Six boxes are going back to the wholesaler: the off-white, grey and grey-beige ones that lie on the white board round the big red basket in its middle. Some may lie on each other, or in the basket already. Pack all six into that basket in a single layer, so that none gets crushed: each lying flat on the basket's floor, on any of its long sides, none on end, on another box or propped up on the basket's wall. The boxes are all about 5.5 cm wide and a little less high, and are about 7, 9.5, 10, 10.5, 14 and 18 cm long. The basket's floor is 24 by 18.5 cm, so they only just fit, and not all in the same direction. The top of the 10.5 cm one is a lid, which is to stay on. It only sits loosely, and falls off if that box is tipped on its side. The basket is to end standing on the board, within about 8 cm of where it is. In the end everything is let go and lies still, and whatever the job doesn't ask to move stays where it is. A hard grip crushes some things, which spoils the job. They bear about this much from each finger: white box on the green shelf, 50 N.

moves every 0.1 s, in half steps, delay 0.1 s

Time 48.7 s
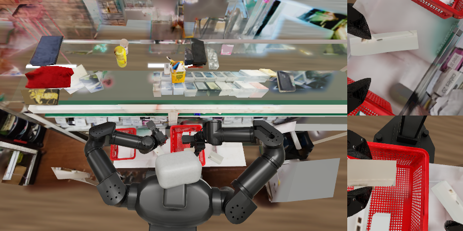C567 R534786302477595481490517598051e608671291 L477797322493599511583500555075e405701302

R468522484496504503490 L479514491498494500500
R468526486496506501490 L479514493500494498500
R470530484494506501490 L477516491498492498500
R479518493 L485510492
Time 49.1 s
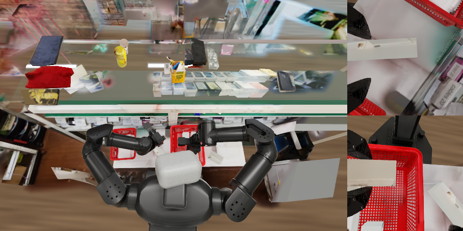C567 R528792299477595479494520598051e604677295 L473799320493599510581499559075e402702299

R483514494 L489508493
R481514494498502502490 L489508495500496500500
R481514492 L489510493
R485510496498504500490 L491508495
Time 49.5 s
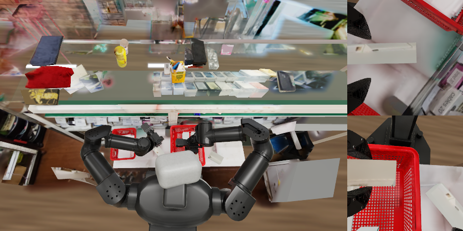C567 R525795297476595478495521598051e601680297 L470801320493599509579500561075e400703298

R486508498 L493506495
R488508500 L493506495498498500500
R490508497 L493506495
R490506497498502502490 L494504497
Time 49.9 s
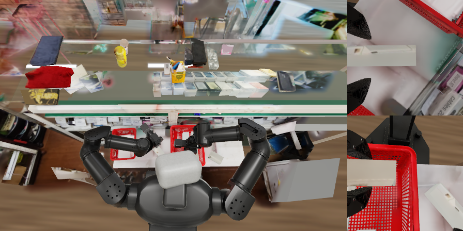C567 R523797296476595478496521598051e600682298 L469802319493599509578500562075e400703297

R490506497 L494504499500498500500
R490504499 L496504499
R492502501 L497504496
R494500503
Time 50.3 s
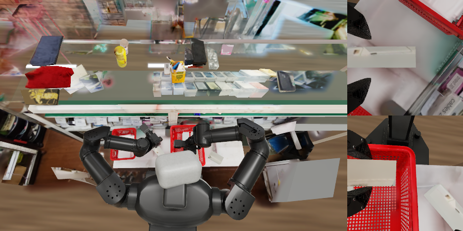C567 R522798295476594478496522597051e599683299 L468802319493599508578500563075e399703297

R494498503
R494498503
R494498503
hold
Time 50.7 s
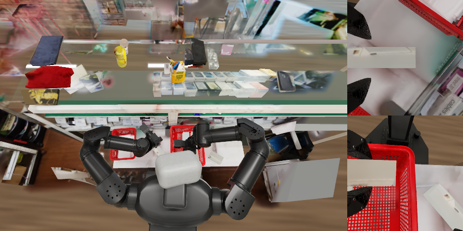C567 R522798296475594478497522597051e599683299 L468802319493599508578500563075e399703297

hold
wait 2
R502516498500502500490
R503532494
R505540493
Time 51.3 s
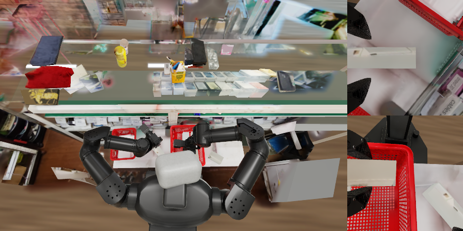C567 R521800296474594478497522598051e599684299 L468803318493599508578500563075e399703296

R503538496
R502538500 L496520503
R504538499 L494538503
R504534499 L492550501
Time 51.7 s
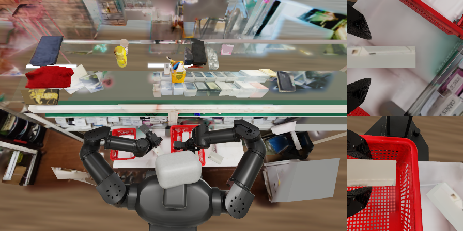C567 R521807295474594478497522597051e598689299 L468805319494599509578499563075e399704296

R504530499 L496548501498498500500
R502524500e498526498 L496538503e503526494
R502520500e500524498 L498528500e501522492
R500510498498502498514 L500514502500500500460
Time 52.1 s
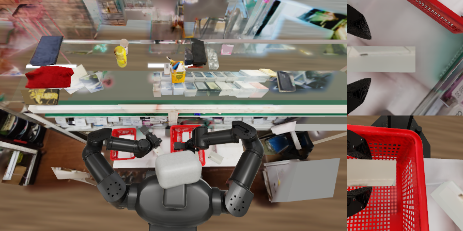C567 R522812295475594478497522598051e597693300 L467813319493599508577500564075e400708296

R502504500500502498507 L500504502500500500460
R500500500500500500505 L503500504502502500460
L502500502500502500460
L502500500500500500460
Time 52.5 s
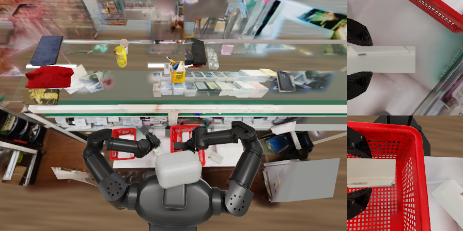C567 R521813296475594478498522598057e597694299 L467814319493599509577500564045e400710295

L502500500500500500460
L502500500500500498460
R508480501 L502478500
R512458502 L504454499500502500490
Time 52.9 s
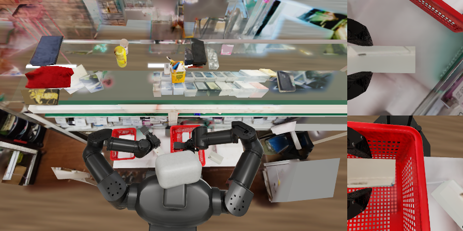C567 R522813295475594478498523597057e597694299 L467814319493599508577500563045e400709295

R525444509502506500500 L513434506498508502490
R532440512506510501500 L522428511498512502490
R544446510508516499510 L526424513499514504490
R549450508510518499510e570482446 L527424508499516504490
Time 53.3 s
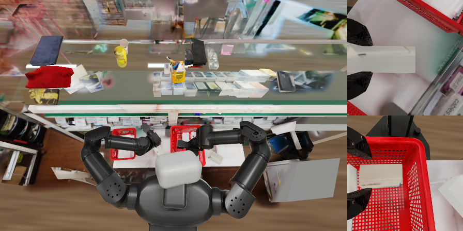C567 R528803295474595480503522598058e605688295 L469802319491599506581504559045e400704297

R555456507510520501513e572490436 L534428510498518502490
R553458505510520501508 L536430509499518504490
R561468502508520499508 L546436512499520506490
R565476503508518499505 L556444513499522506490
